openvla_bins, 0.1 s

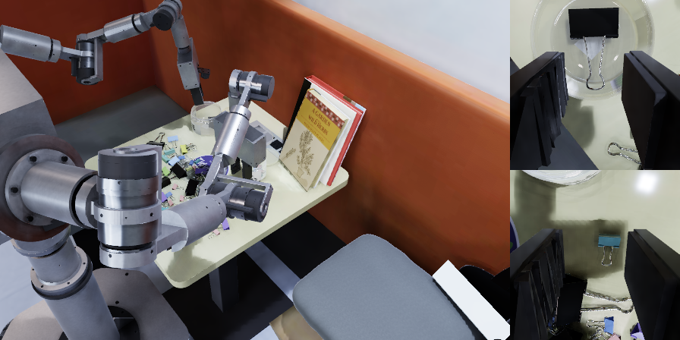R -37 6 1255, 2 70 71, 72 48 -49, 34. L -175 -226 1429, 15 70 70, 10 69 -72, 30. Camera 939, -1 -72 -69

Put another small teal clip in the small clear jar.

128 128 128 128 128 128 117 128 128 128 128 128 128 104
